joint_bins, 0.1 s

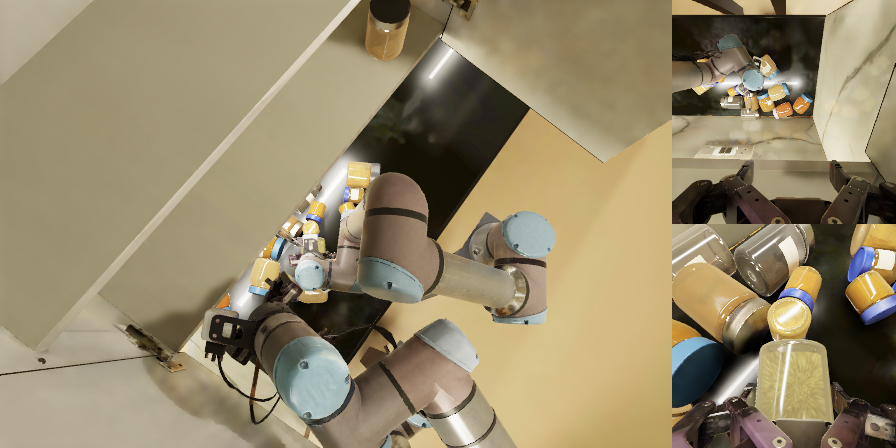R joints 119 -38 118 -174 -110 -100, 433 69 35, 22 -26 -94, -78 -63 0, 87. L joints 71 -127 112 -103 -82 -15, 374 271 668, 51 -3 -86, 3 100 -1, 88. Camera 233 227 1420, 14 -20 -97, -81 -59 0

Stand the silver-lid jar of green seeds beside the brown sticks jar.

128 127 128 129 128 128 243 128 128 128 128 128 128 255
